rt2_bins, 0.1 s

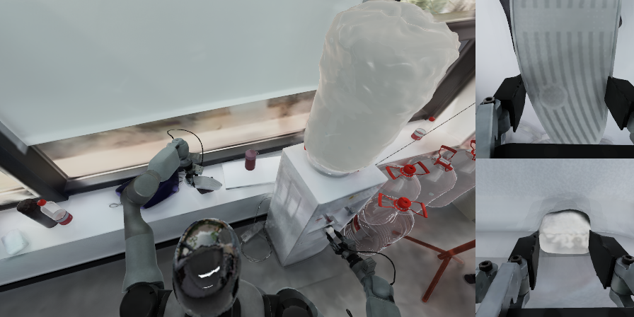R 374 -511 444, 89 37 -26, 38 -92 0, 39. L 651 220 426, -3 -14 -99, -99 13 1, 61. Camera -65 -62 1529, 64 3 -77, 4 -100 0

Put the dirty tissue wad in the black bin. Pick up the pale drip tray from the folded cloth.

0 128 128 128 128 128 128 255 129 128 128 128 128 128 200
